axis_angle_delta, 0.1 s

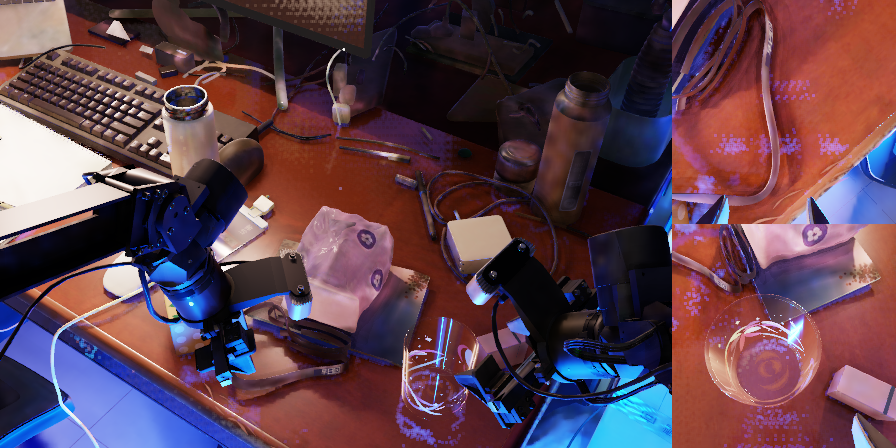R 344 -158 125, 45 55 -70, 78 -63 1, 88. L 365 97 74, 10 -31 -95, -96 -28 -1, 39. Camera -129 -36 719, 74 5 -68, 7 -100 0

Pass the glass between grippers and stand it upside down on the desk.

right rotation: -0.40 -0.72 0.57 0.1
left position: 0.3 -1.3 -3.5; rotation: -0.03 0.71 -0.71 0.5; gripper: 3.8
